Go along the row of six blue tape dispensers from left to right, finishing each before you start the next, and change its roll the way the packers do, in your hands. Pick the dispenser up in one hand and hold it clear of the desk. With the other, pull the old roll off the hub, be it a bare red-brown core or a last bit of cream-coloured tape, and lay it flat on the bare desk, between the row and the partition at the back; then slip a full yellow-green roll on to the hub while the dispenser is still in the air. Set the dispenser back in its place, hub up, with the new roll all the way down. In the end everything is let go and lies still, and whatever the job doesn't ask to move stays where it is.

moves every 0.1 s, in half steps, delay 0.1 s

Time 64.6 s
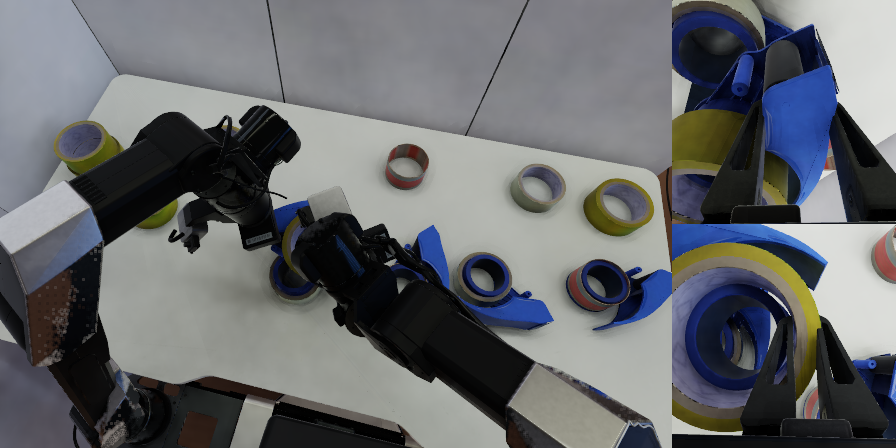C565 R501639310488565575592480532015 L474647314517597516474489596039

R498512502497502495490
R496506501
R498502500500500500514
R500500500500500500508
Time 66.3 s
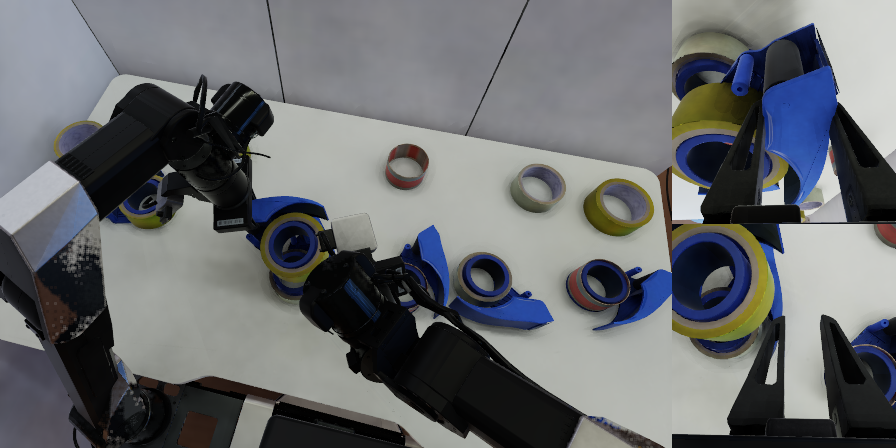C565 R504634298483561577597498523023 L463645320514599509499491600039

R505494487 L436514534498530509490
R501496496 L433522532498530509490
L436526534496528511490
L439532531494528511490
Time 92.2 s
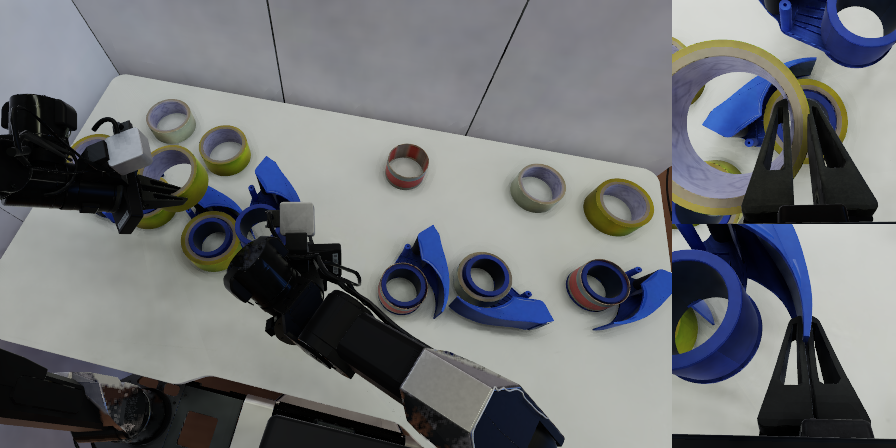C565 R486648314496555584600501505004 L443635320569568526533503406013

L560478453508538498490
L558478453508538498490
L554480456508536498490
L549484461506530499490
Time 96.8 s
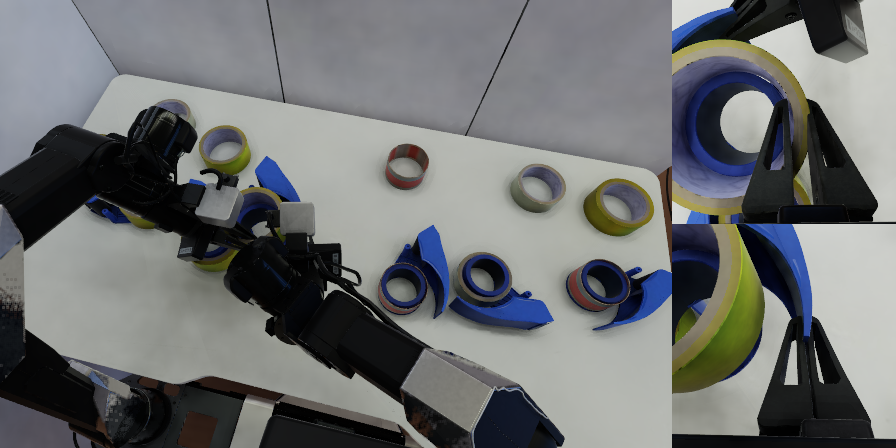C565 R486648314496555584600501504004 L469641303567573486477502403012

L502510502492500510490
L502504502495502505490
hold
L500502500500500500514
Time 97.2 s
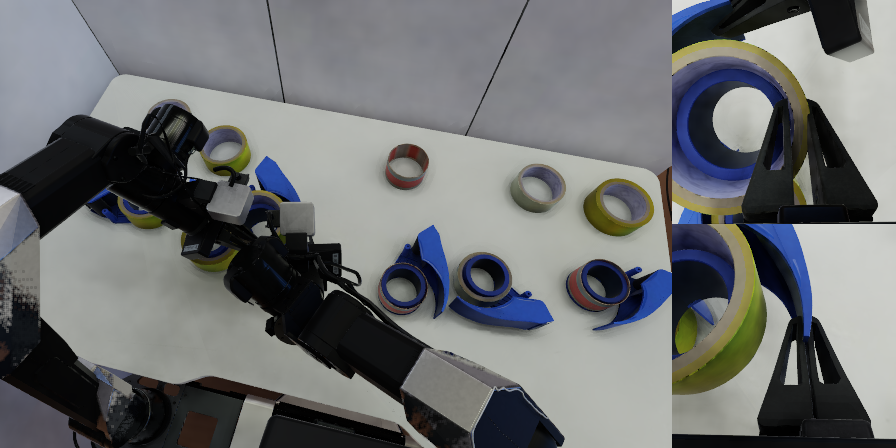C565 R486648314496555584600501504004 L469642304563576483477498403012

L500502500500500500512
L500500498500500500509
hold
hold
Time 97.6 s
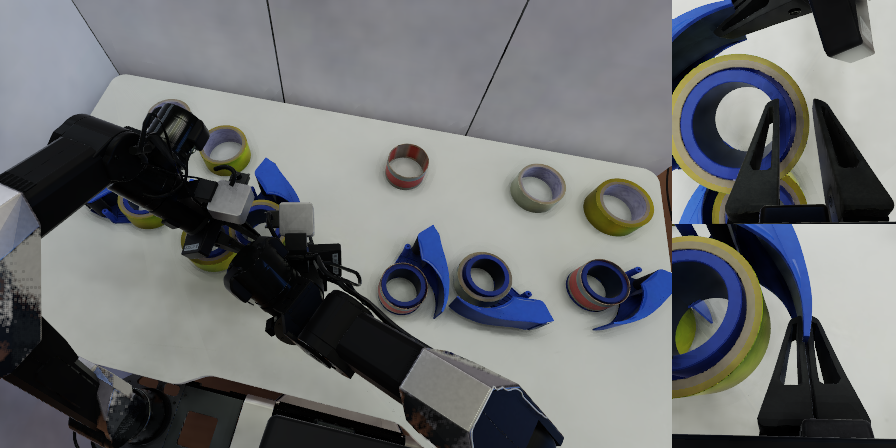C565 R486648314496555583600500505004 L469642304563575483477498403023

hold
L496484501498498500500
L495466503500496500500
R501496494 L491460508504488499500
R503492487502502502496 L489464506504480497500
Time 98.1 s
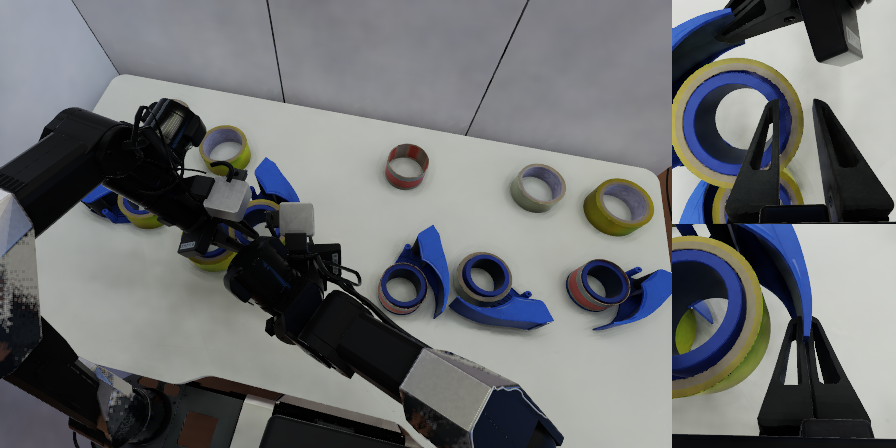C565 R486648314496555584600501505004 L469637303564575484479497402023

R519504472502506502496 L479480506505470497500
R530516457502508502496 L473494508505464497500
R535532452500508498496 L466508503504462497500
R533538454500508498496 L464512505505464495500
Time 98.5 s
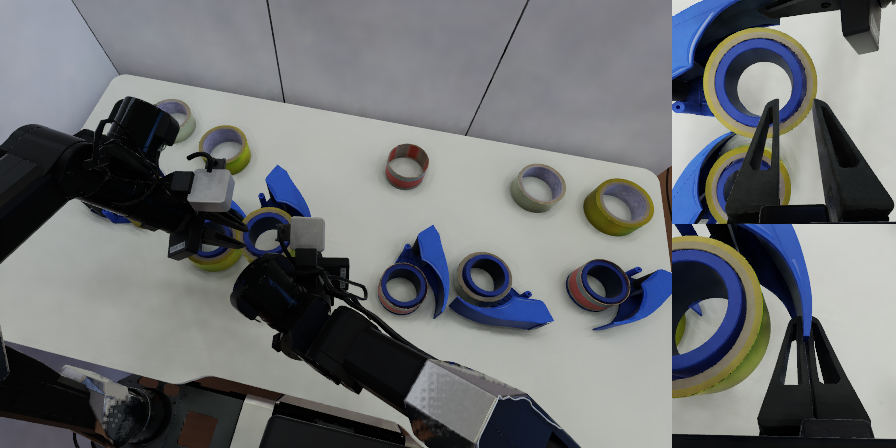C565 R492652308500554584600502499004 L464635305567574501502500400023

R532544457500508498496 L462514504505462495500
R532550459500506498496 L462516504504462497500
R527552464499504496496 L464516503504464497500
R523552471499504496496 L466518503504462497500
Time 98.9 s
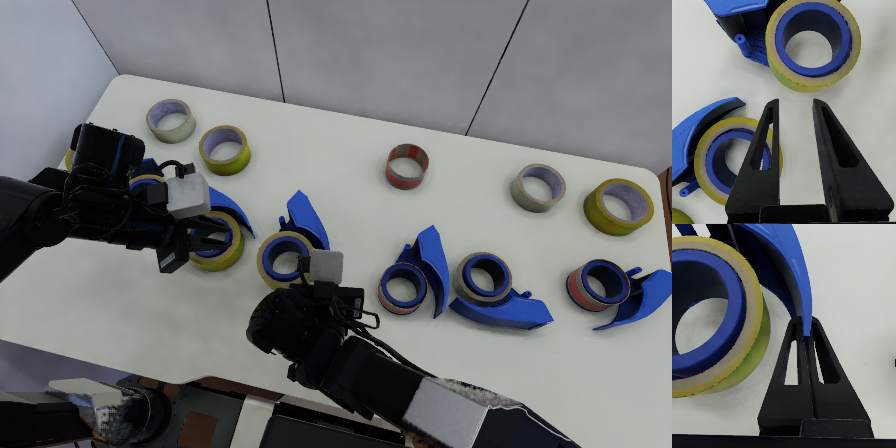C565 R498661301505554584600502493004 L458638306567572520527502404023

R512544481 L466520503504462497500
R506538489 L465520501503464495500
R501530496 L466522503503462495500
R502524498 L466524503504462497500
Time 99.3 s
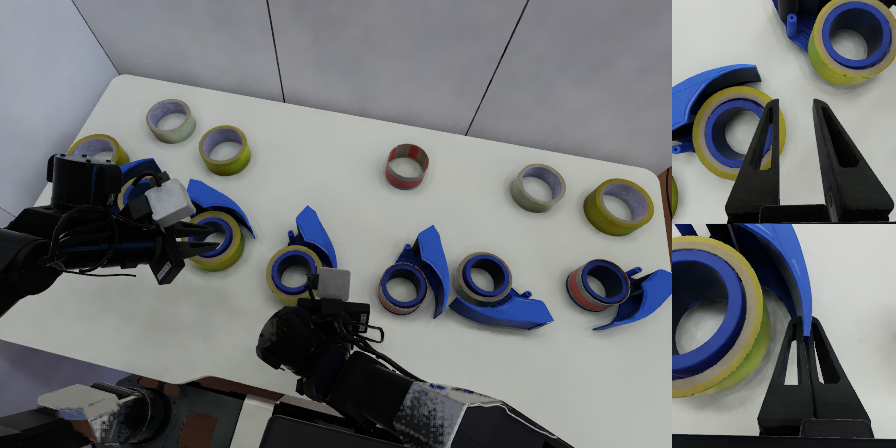C565 R499667299506554584600502492004 L452642307561569539552502415023

R502516498 L469524500505464497500
R502512498 L471526500504464497500
R502508498 L473528499504464497500
R502506498 L473528499503466495500
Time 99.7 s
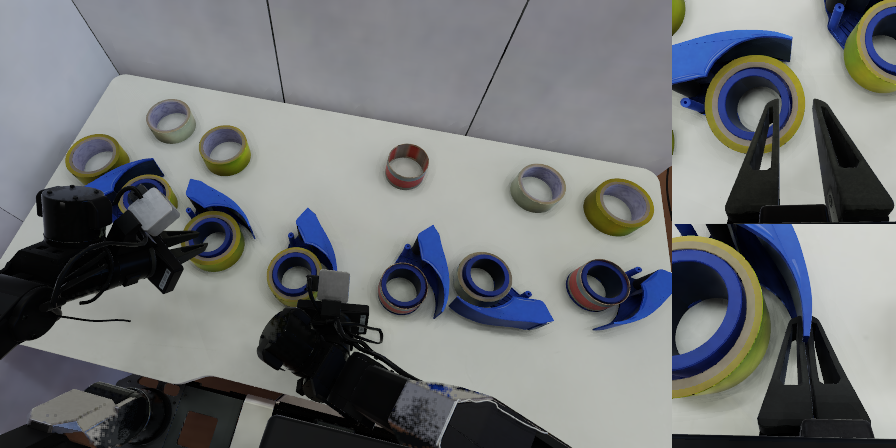C565 R499668299506554584600502492004 L445646308549567556573503432023

R504506497 L473528499503466495500
R504506497 L471530500504466497500
R502506498 L475530499504466497500
R502504498 L473532499503466495500
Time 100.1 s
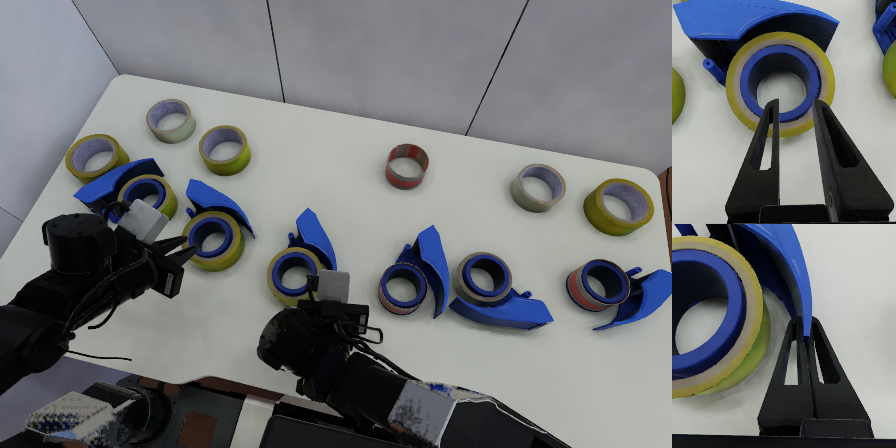C565 R499668299506553584600502492004 L439652309535564569589502454023

R502506498 L480528500503474495500
R502504498 L484526499502480498500
R502504498 L492514500500490498500
L498508498
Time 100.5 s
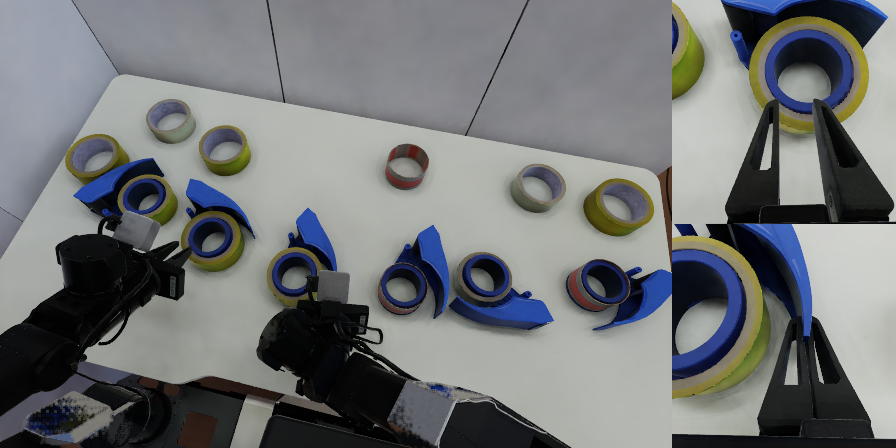C565 R499668299506553584600502492004 L436656309526562574594500467023

R500502498500500500514
R500502498500500500510
R500500500500500500507
hold
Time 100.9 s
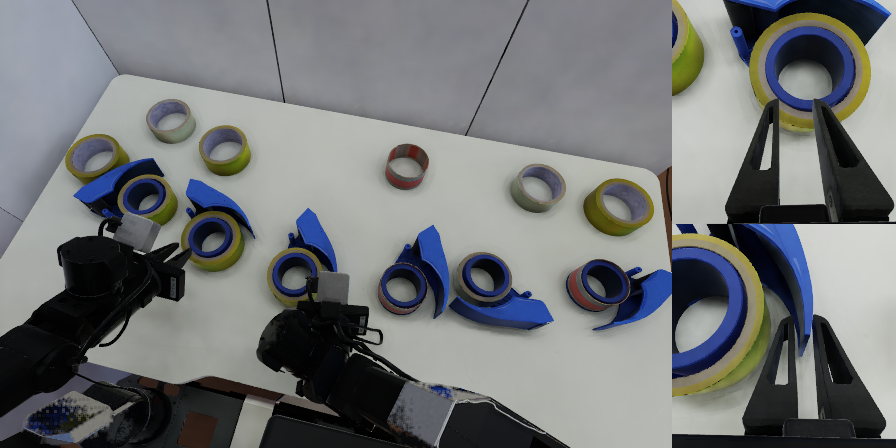C565 R499668299506553584600501492014 L436656309526562574594500467023

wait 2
R500478498 L518500500502502498500
R499454496 L538498498
R500432498 L560496494504508497500
R500422500499498504500 L576490494505510495500
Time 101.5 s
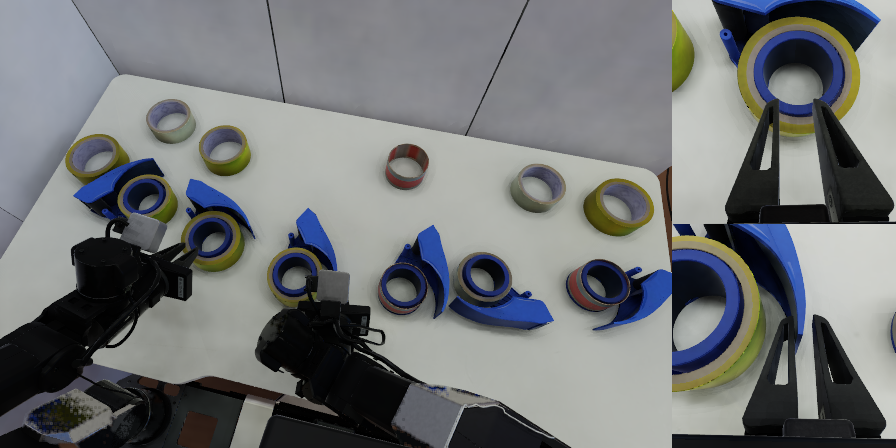C565 R500664298507554584600499492014 L442656308527561574594498467023

R512424510494494501500 L580492494507508494500
R521428520492488500500 L582494491507510496500
R535428523490488500500 L579496488506508499500
R545426519490488500500 L579494486506506499500
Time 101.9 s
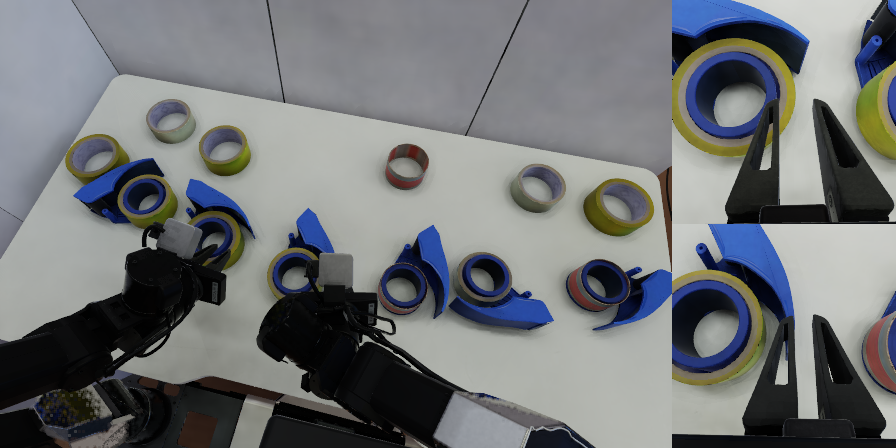C565 R502652299502560580600496501014 L455655307531557576594497465023

R548424513492488500540 L581494485506506499500
R549422508494488501540 L579494486506504499500
R552426504494486501540 L578496484508504498500
R555428501494486501540 L580496483508504498500
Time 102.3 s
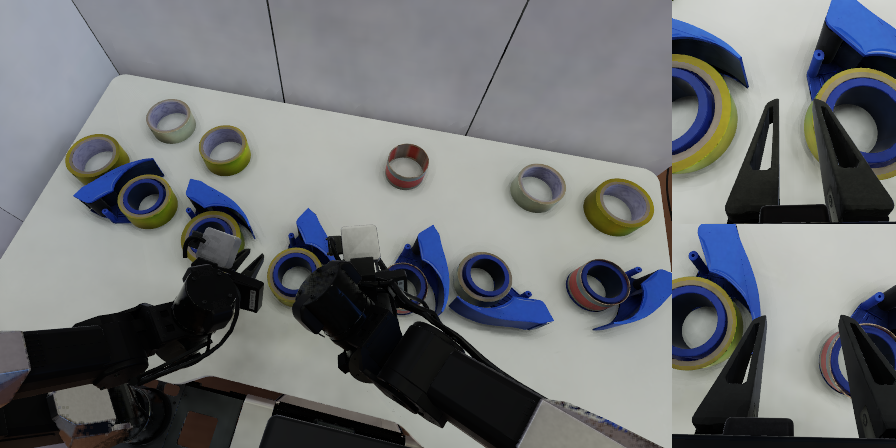C565 R510641300495566575599493513058 L469654305532553579593497464023

R562436495495486503533 L578498482506502501500
R568442492496486503517 L576498480506502501500
R573450489498486502500 L576498480508502500500
R577456486498486502500 L576498480508502498500
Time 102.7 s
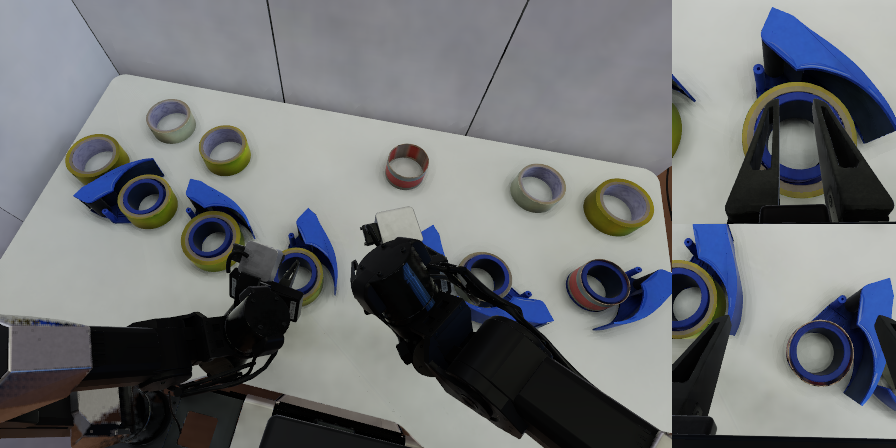C565 R519632298485570570596493527090 L483654302532549581594498465023

R579460486501486504500 L578498480508502498500
R581462485503486504500 L576498480508500498500
R582464483503486504500 L576498480508500498500
R582464483503488504500 L576500480508502498500
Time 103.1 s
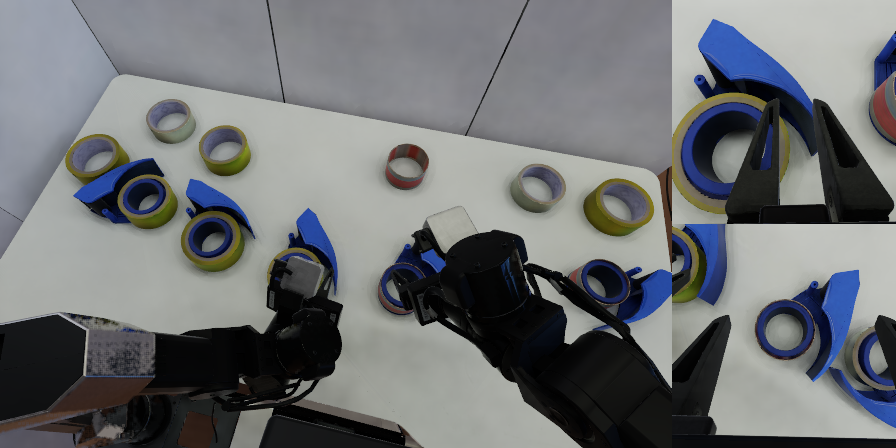C565 R531628294475571566591494541090 L497653299532544584594499465023

R584464483503488504500 L576500480508502498500
R585464484502488502500 L576500482508500498500
R585468486500490502500 L576500480508500498500
R585470486500492502500 L576500480508502498500
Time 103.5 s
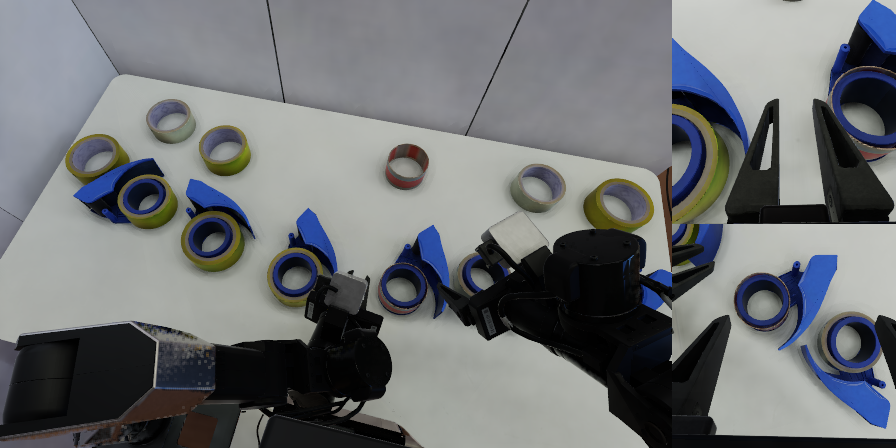C565 R544623289465572561584495554090 L511654296532539586594499466023

R585474488500492502500 L574500481508502498500
R586478490498492500500 L574500481510502498500
R588480492496494501500 L576500480509502496500
R584482493494496501500 L572502481507502496500
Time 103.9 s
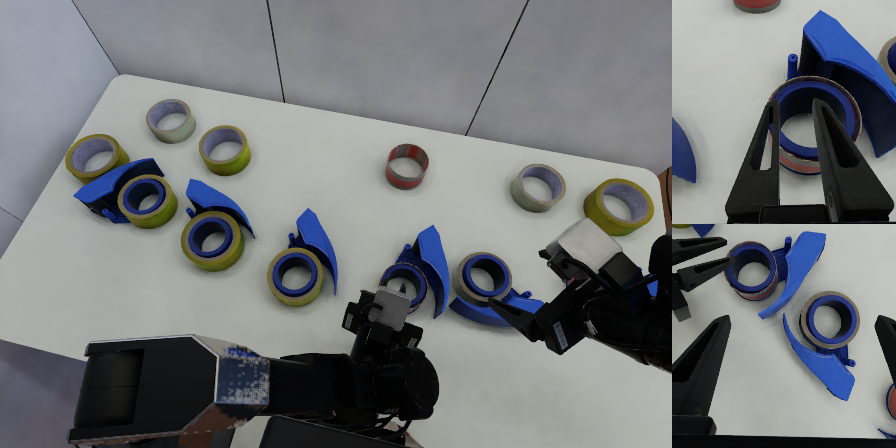C565 R557619285457572555576495565090 L525654293533534588594500465023

R563490499494502501500 L548498486505502497500
R546494505496504501500 L540498488505502497500
R533496501 L539498490505500497500
R529494500498500502500 L540498488505502497500
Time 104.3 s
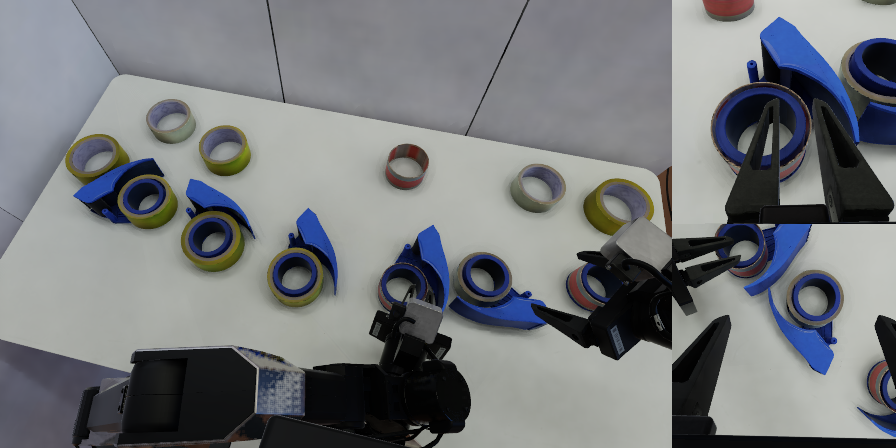C565 R565617284457574552574497567090 L533654291534530589593499464023

R524494499 L532500489
R517496503 L519498492
R511498502498502500500 L515496493
R504498501 L515496493504500499500
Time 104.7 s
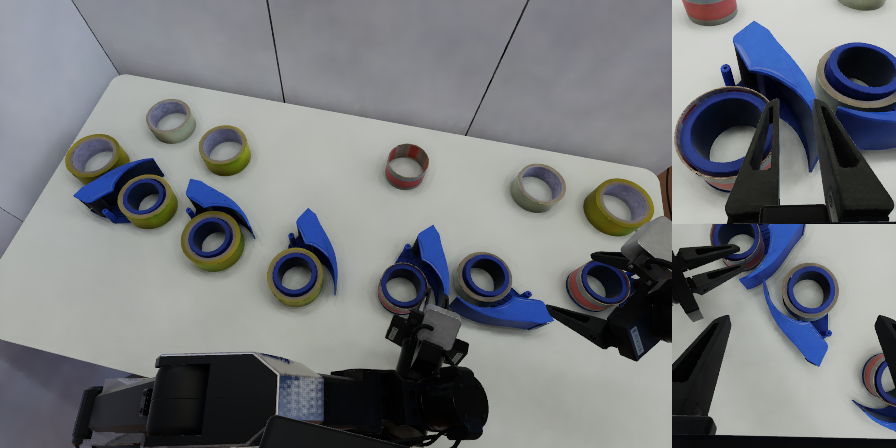C565 R568617284456574551574498567090 L538655290535529589593499464023

R504498501 L517496492
R504500501 L517500492
L517498492504500497500
L519496492
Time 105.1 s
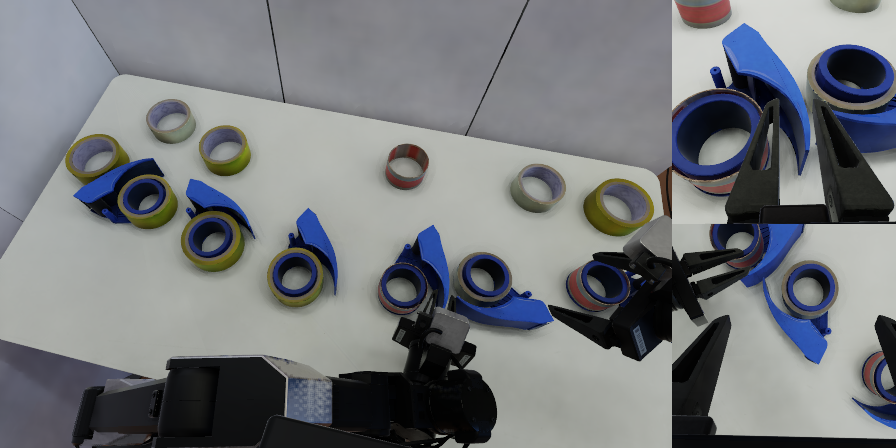C565 R568617284456574551574498567090 L540655290535527590593499464023

L513498493
L507496494
L501496496
L501496496
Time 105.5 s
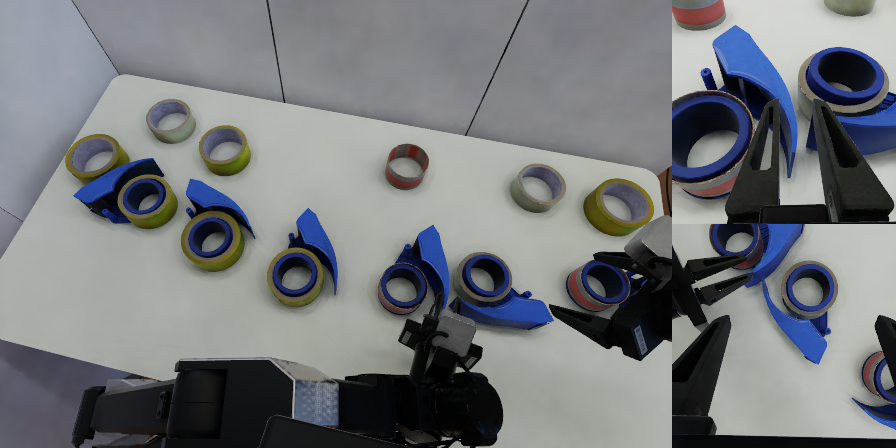C565 R568617284456574551574498567090 L542655289535526590593498464023

L501498496
L501496496
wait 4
L498510500
L498520500500502502500
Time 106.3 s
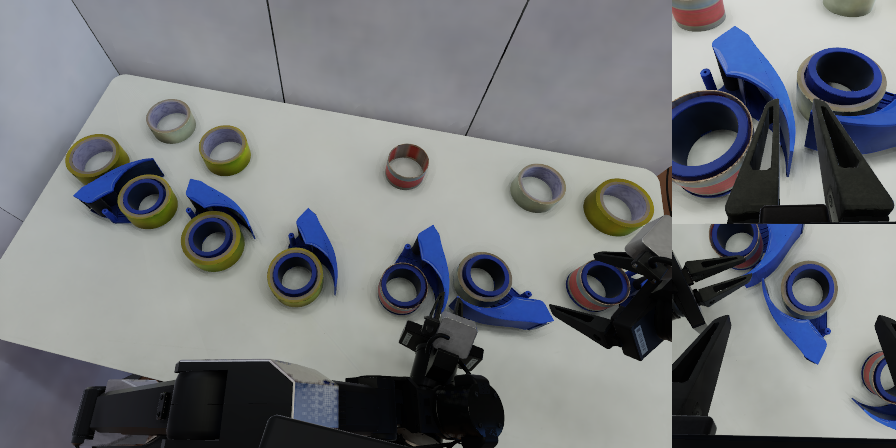C565 R569617284456574551574498567090 L542654289536526590593498464023

L496530503
L497536507
L497538507
L496538503
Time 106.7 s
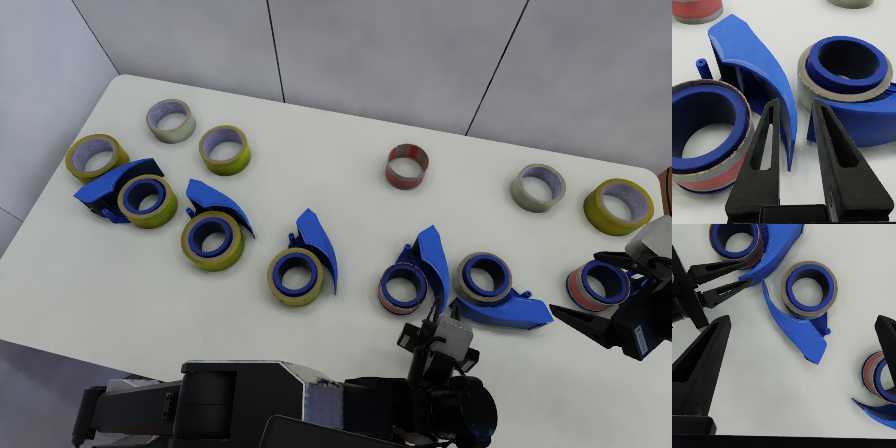C565 R569617284456574551574498567090 L542659289536526590593499463023

L496536503
L497534505
L497534505
L497536505
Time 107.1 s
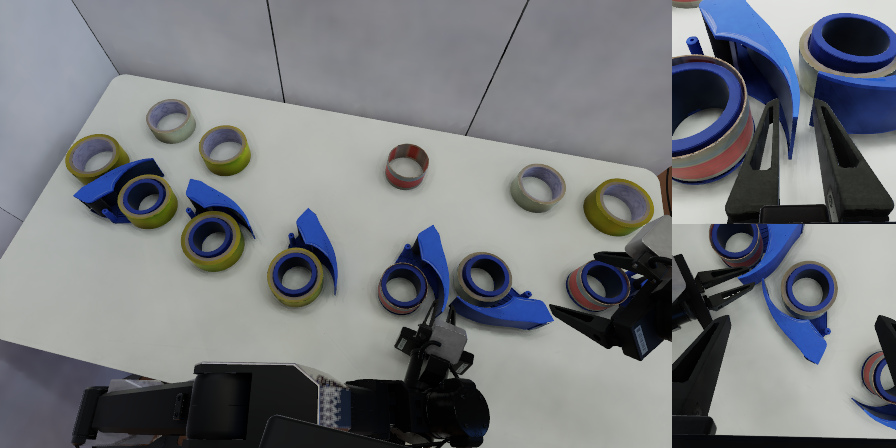C565 R569617284456574551574498567090 L542665288536526590593499463023

L497534505
L497530505
L497520505
L499514506
